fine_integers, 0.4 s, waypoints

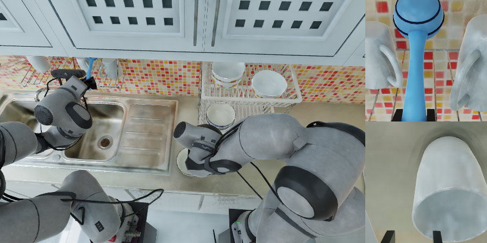R 262 -172 140, -1 -59 -81, 100 1 -2, 35. L 543 476 365, 89 1 -46, 0 -100 -1, 22. Camera -114 -17 1105, 52 5 -85, 7 -100 -2
26191,-17196,14030,18528,18849,-6199,3520,54347,47644,36538,-26799,28,-16231,2224

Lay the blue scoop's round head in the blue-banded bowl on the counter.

27914,-19979,20988,20839,21381,-2530,3440,45432,45987,44904,-27458,1145,-15470,0
